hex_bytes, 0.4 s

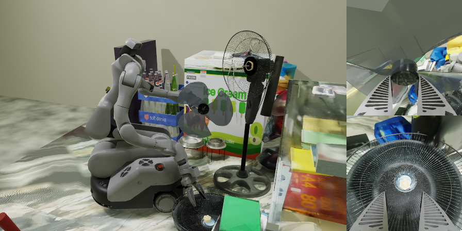R 158 1113 1553, 41 82 -39, -69 1 -72, 88. L 196 666 1948, 30 4 -95, -84 48 -24, 68. Base. Head -18 31. Camera 1312, 0 34 94, 100 0 0

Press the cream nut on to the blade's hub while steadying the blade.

83981C9457E280E81340A800800800800800800845800800800800800
